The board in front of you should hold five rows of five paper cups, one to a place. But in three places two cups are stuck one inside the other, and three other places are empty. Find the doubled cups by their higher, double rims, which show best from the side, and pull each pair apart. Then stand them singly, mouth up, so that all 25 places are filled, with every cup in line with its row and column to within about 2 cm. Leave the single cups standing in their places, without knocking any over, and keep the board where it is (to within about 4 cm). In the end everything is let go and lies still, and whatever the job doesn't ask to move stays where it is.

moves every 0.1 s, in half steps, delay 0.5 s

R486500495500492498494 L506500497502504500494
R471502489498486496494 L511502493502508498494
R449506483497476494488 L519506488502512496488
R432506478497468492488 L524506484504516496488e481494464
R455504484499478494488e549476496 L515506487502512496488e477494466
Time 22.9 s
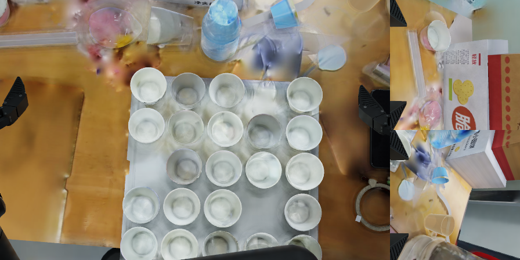C579 R583724324469558576592498539108e595712198 L412730323511559580599499488108e440723208

R453506486499476494488e552474505 L508506483502510500489
R443508483497470490488 L524504482506516497492
R455508486497478494492 L517508485502512496500
R453506486499478494500 L515508485502512498500e476490472
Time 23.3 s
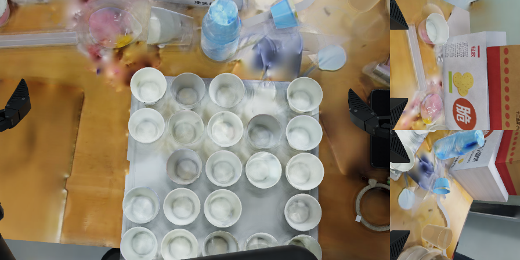C579 R576725321462559571586496550099e600710198 L416730322518557580598497480100e440723205

R437506484499470492500 L525502484506518497500e471488465
R453504490499478494500 L511510485502512498500
R455504492499476492500 L513510485502512498500
R439508489497468490500 L526504482504518496500
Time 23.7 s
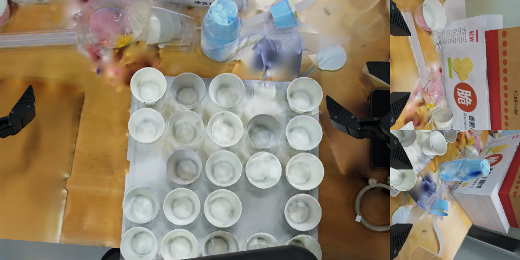C579 R566725318453563562575492565085e609706200 L420731319527554580595496470087e438722199

R454506494499478494500 L515506485502512498500
R452506494499478494500 L515506487502512498500e478488478
R439508491497470492500 L525504484504518496500e474486476
R454504496499478494500 L515510485502512498500
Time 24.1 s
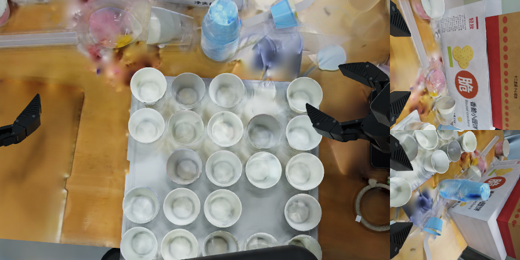C579 R555726316446565553563490577083e616703206 L424731316537551578592495460086e434721194

R454504498499478494500 L519508486502512496500
R438510495497470492500 L528506482505518494500
R456504498499478494500 L519506488504512498500
R456504500501478492500 L519508488504512498500e481490488
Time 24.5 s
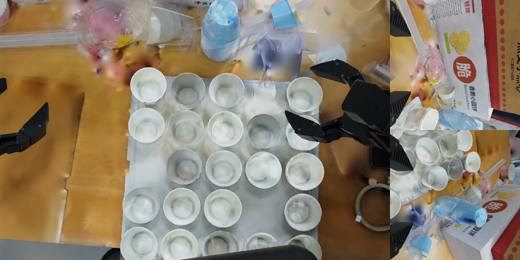C579 R544728314441569541547488588083e622701217 L429732314546547575586494450086e432720191

R438508499499470490500 L528506482504518496500e477488488
R456504502499478494500 L515510485500512498500
R455504506499478494500 L519506488502514496500
R440510501499470492500 L528504482507520495500
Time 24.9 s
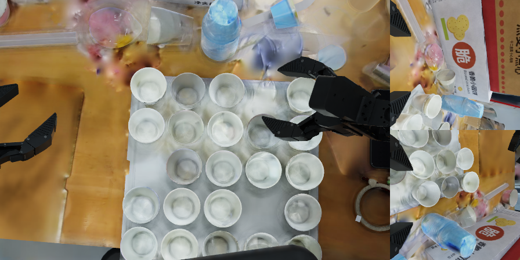C579 R534729313438573529530487595083e625698232 L434733310555544571581494441086e430718189

R455502506501478494500 L519506490504512496500
R455504508501478494500 L519506490502512498500
R439508507499470492500 L527502484504518496500
R453504506499480494500 L519502490504512496500
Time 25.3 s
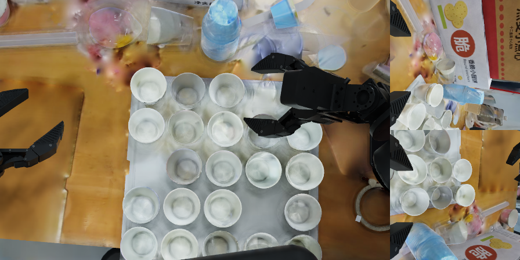C579 R524730312438576517513488598083e623695246 L438733308563541566574494433086e428717187

R453502510501480494500 L519504488504512496500
R439508509499470490500 L528504482504518496500
R451504508501478494500 L519504490502514498500
R453504512501478494500 L519502490504514496500
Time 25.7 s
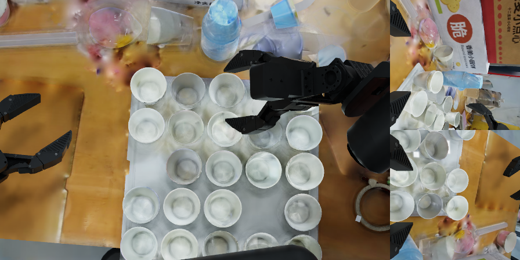C579 R514732312440580505493489599083e618693259 L443734305571537560566494425086e427717188

R441510511497470492500 L527504484506518497500
R453504512499480494500 L521506490504512498500
R454506516501480494500 L519502490504514496500
R447510513499472492500 L525502484505518494500
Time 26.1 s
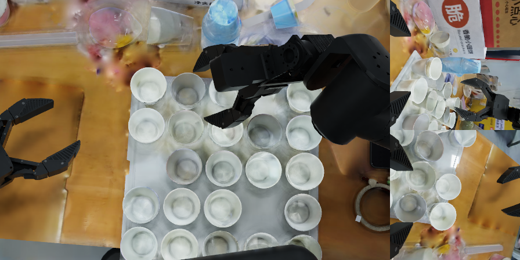C579 R503734313444583494475491596083e609692271 L447735301578533553558495419086e426717189

R455506512499480494500 L519504490502512496500
R463504515501484494500 L515502491502510498500
R465506513499482494500 L515502491504510498500e484494505
R465504511498484496500 L515502493504510498500e480492504
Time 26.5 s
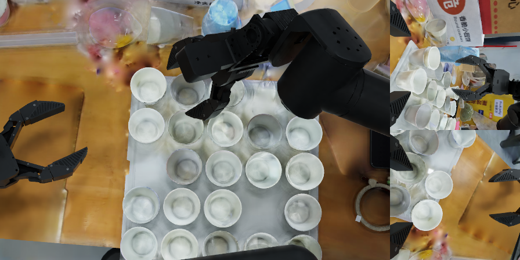C579 R493735315450585484459493591083e598689280 L452736299584530546549497413086e426717191

R473504510500488496500 L513504491502508498500
R479504506500490496500 L510502495502506498500
R482502504500492498500 L506502497
R485502507500492498500 L506500497500504500500e486492501
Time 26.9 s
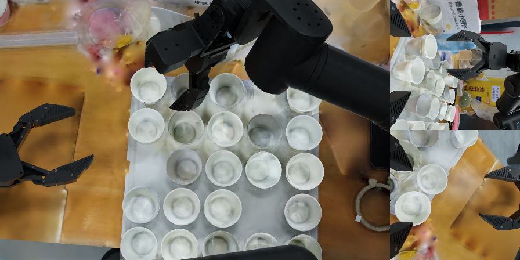C579 R485737317457587475445497584083e587687286 L456736296588527539541498409086e425717193

R488502505500492498500e481480512 L506500497500504500500e482492500
R488502505500494498500e483478513 L504502496502504500500
R487502507500494498500 L506502497
R488502505 L504500496500504498500
